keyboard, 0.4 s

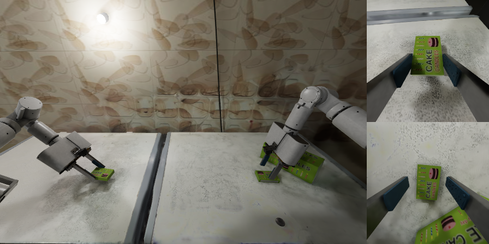R 338 456 489, -21 98 0, -1 0 100, 67. L -354 460 486, 71 69 -11, -14 -1 -99, 51. Base. Camera 504, 0 44 90, 100 1 0

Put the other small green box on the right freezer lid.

R> d3 f4 w2 e2 L> x2
